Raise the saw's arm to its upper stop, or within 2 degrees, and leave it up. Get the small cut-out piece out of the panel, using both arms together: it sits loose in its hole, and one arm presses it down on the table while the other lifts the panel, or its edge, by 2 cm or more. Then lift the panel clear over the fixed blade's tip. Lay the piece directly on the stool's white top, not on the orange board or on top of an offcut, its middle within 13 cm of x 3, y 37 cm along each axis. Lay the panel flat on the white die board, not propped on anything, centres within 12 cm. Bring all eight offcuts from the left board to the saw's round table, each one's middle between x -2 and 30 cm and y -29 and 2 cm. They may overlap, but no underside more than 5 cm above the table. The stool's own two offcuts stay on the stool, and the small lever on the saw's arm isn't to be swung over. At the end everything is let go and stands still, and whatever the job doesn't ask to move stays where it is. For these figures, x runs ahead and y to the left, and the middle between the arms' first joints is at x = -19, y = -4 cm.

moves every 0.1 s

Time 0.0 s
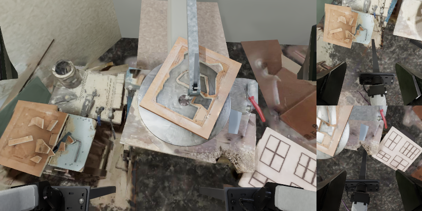C571 R588607306501589545600498502087 L413606306500589546600500500087

R485507503502500500489
R470514506504500500489
R447523510507501500493
R437523513511504500500
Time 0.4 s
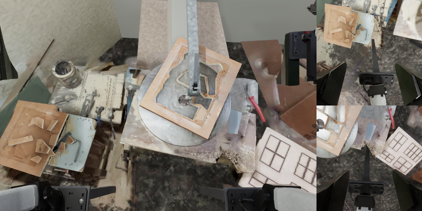C571 R575615307497590543600499509076 L413606306500589546600500500087

R432522518515507500500
R432522523517511501500
R432523527518513502500
R432523529519513502500
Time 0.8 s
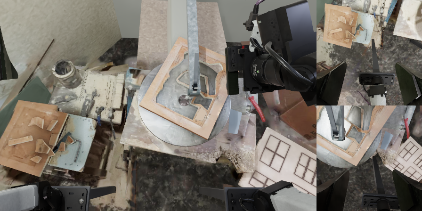C571 R553625309496587550599498511076 L413606306500589546600500500087

R437528532518513503500
R443536534517513502500
R460543533513512502500
R472544532511511502500
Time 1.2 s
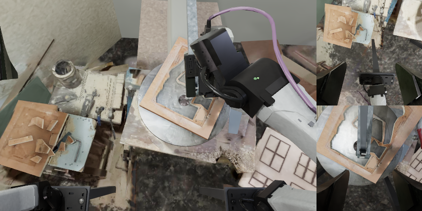C571 R531640315498581559600497507076 L413606306500589546600500500087

R486544532509509503500
R492546531508507502500
R496544528507505502500
R498540526507504502500
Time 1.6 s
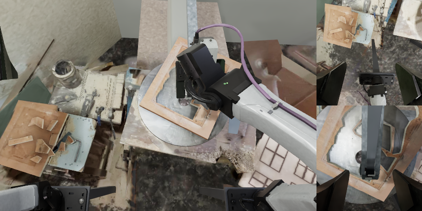C571 R528656320500580560600498503076 L413606306500589546600500500087

R499522522507504502500
R499508517506503501500
R499498513506503501500
R501498509504503500500
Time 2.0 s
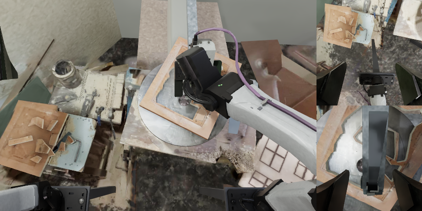C571 R528660323499578563600500502076 L413606306500589546600500500087

R503499507503503499500
R504500505502503498500
R505500505502503498500
R504500505502503498500
R504500505502503498500
R505500505502503498500
R505500505502503498500
R505500505502503498500
R505500505502503498500
R505500505502503498500
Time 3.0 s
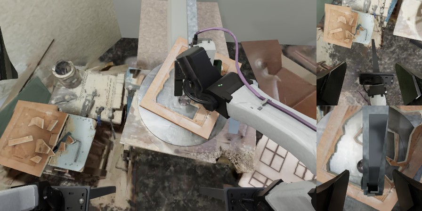C571 R528660324499577564600500502076 L413606306500589546600500500087

R504501505502502499500
R503501504
R502501503
R502501501
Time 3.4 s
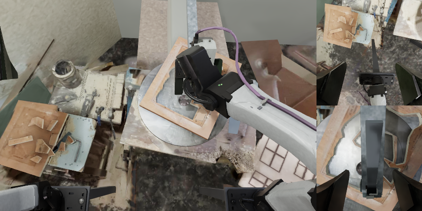C571 R528660325500576565600500501076 L413606306500589546600500500087

R502502500
R502502500
R502502500
R502502500
R502502500
R502502500
R502502500
R501502499
R501502499
R500502499
R500502499499500499460
R500502499499500499460
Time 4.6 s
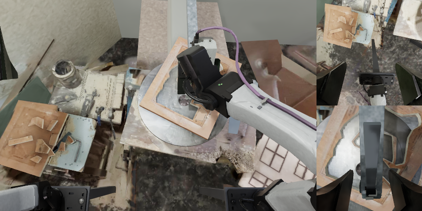C571 R528660325500576565600499500050 L413606306500589546600500500087

R500501499500500499460
R500500499500500500483
R499499499500500500489
R499499499500499500489
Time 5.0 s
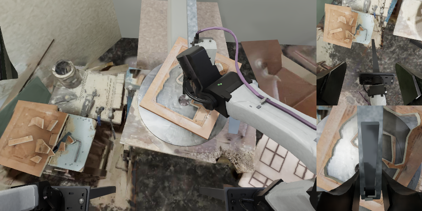C571 R529660325501576565600499499032 L413606306500589546600500500087

R499499499500499500489
R499480501497499500490
R499462504495500500490
R498441506493499500490
R499421509493498501490
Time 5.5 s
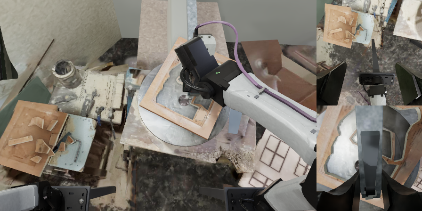C571 R529659325504583555600497498032 L413606306500589546600500500087

R499409510498498502490
R498404510502498503490
R498410509506497503490
R498416508508497503490
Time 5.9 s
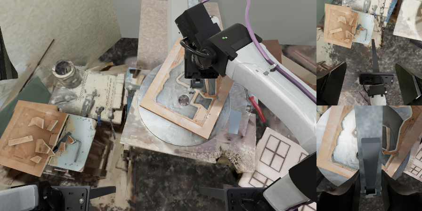C571 R529646326504590544600496498032 L413606306500589546600500500087

R499424507510498503490
R500428507512498503490
R500432506513498503490
R500434505514498504490
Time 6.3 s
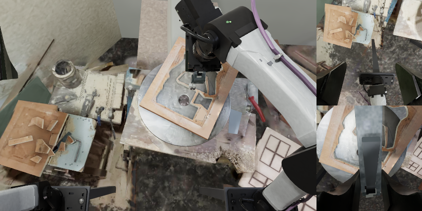C571 R529640327505591542600496498033 L413606306500589546600500500087

R500434504515498504490
R500434504515498504490
R500433504515498504490
R500433503514498504490
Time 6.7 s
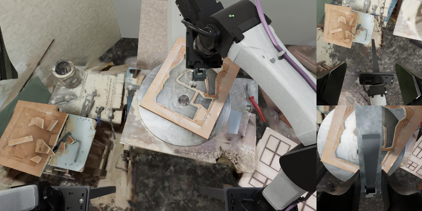C571 R529637328505591542600496498033 L413606306500589546600500500087

R500452502515498504490
R500470502515498504490
R499470502515498504540
R499469502514498504540
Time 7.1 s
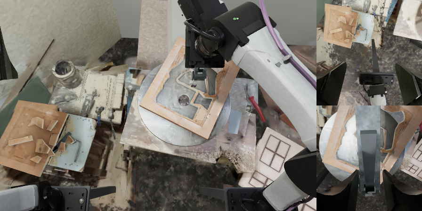C571 R529635329504588547600497497056 L413606306500589546600500500087

R499472501510498503535
R498481498506498502506
R499486495504498501500
R499486494503498501500
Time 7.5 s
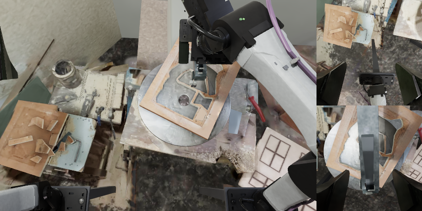C571 R529632330503586551600498497076 L413606306500589546600500500087

R499487493503498501500
R499487493502497501500
R498476480503497501500
R498466466504497501500
R509456450503498501500
R523452438
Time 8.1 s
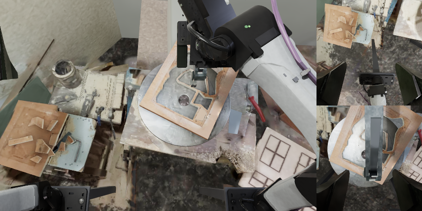C571 R528625324500583555600500500076 L413606306500589546600500500087

R553475452494501500500
R573501469487501499500
R581531487480500498500
R573547495477496500500
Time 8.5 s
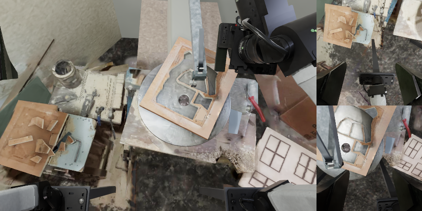C571 R552625319507588548599497490076 L413606306500589546600500500087

R544559500474494504500
R522567509474495507500
R499577518474498508500
R486581519475501509500
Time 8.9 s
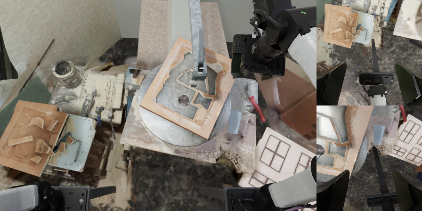C571 R565649324509597521599494488076 L413606306500589546600500500087

R480570514483501508500
R479557512491501508500
R480541510499501507500
R481538504500501507500
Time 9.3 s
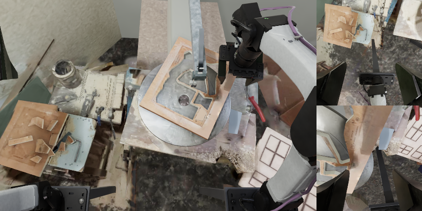C571 R563669329507599512599494487076 L413606306500589546600500500087

R484527499498501506500
R486515497498500506500
R486504497498500505500
R487500494497500505500
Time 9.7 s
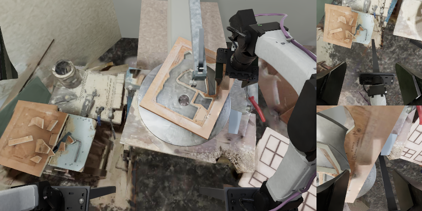C571 R562674330507599513599495486076 L413606306500589546600500500087

R488500491496499505500
R488500491496499505500
R488500490496499505500
R488500490496499505500
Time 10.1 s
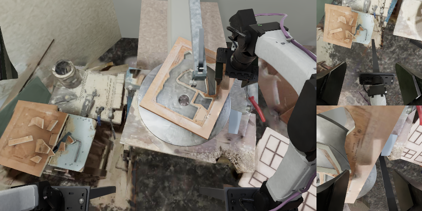C571 R562674330507599513599495486076 L413606306500589546600500500087

R488500490496499505500
R488500489495499505500
R488500489495499505500
R488500489495499505500
R488500489495499505500
R488500489495499505500
R488500489495499505500
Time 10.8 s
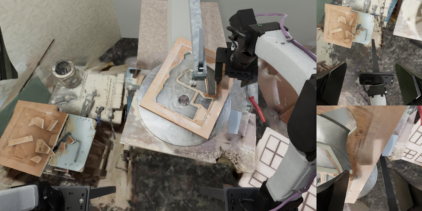C571 R561674331505599513599497486076 L413606306500589546600500500087

R490500490496499504500
R493500491496500502500
R497500492496500501500
R499500492496500500500
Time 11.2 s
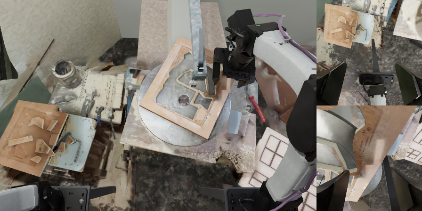C571 R559674330502599513599500487076 L413606306500589546600500500087

R500500492497500500500
R500500492497500500500
R500500492497500500500
R500500493497500500500
R501500492497500500500
R501500493497500500500
R500503491497500500500
R499506490497500499500
R499509490497499499500
R498509492
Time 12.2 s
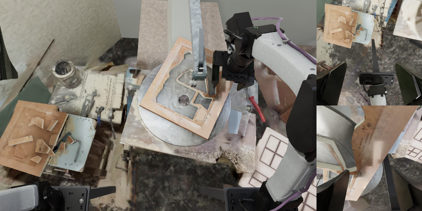C571 R559675328502599511599499487076 L413606306500589546600500500087

R498510495
R499510497
R499512500
R500514501
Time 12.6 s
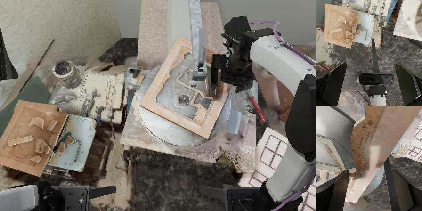C571 R558678327502600510599499488076 L413606306500589546600500500087

R500515500
R500514500
R500511501
R500510501
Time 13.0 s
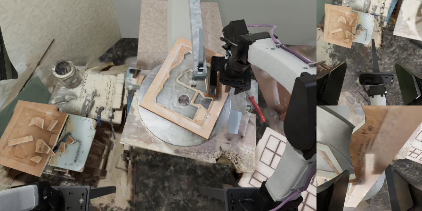C571 R558681327502600510599499488076 L413606306500589546600500500087

R500509500
R500509499
R500507499
R500505499
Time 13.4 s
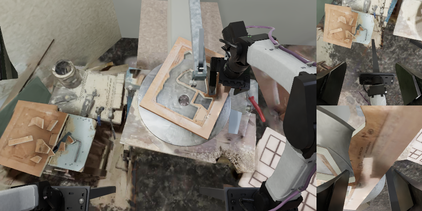C571 R558683327502599510599499488076 L413606306500589546600500500087

R500505499
R500505499
R500505499
R500505499
R500505499
R500504499
R501504499499500500460 L515505497501502500460
R500504499499500500460 L531510494501504500460
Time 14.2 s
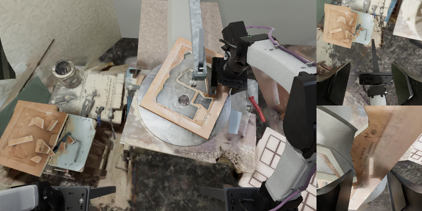C571 R557683327501599510599500488057 L415608306502589545600499498060

R502504498499500499460 L554516489503507499460
R502505498499500499470 L567515486506507500478
R502505498499500499470 L572515485508505499484
R502505498499500499470 L572515488509503499500
